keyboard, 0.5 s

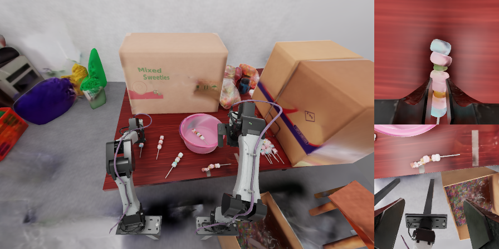R 214 586 384, -1 88 47, 100 2 -1, 87. L -299 871 597, -10 81 58, 99 0 16, 17. Camera 889, 2 76 65, 100 -2 0

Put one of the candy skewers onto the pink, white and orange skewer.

L> d15 r38 s2 e1 x7
